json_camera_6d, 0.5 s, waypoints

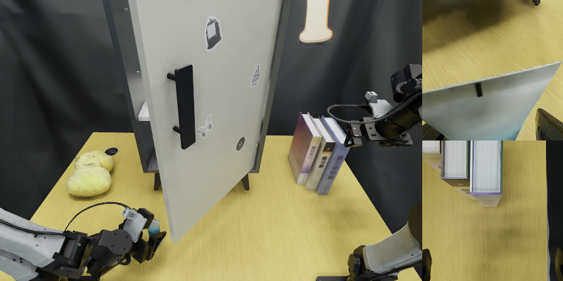R 436 7 667, -2 43 90, 100 1 2, 98. L -170 262 697, 51 -13 85, 83 36 -44, 67. Camera 713, 1 -79 -62
{"right": {"position": [0.436, 0.007, 0.667], "rotation": [0.002, -0.905, 0.426, 1.000, 0.010, 0.015], "gripper": 0.098}, "left": {"position": [-0.170, 0.262, 0.697], "rotation": [0.250, -0.924, -0.289, 0.825, 0.359, -0.436], "gripper": 0.067}}

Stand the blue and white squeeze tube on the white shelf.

{"right": {"position": [0.436, 0.007, 0.667], "rotation": [0.002, -0.905, 0.426, 1.000, 0.010, 0.015], "gripper": 0.098}, "left": {"position": [-0.169, 0.261, 0.697], "rotation": [0.246, -0.922, -0.298, 0.827, 0.360, -0.432], "gripper": 0.052}}
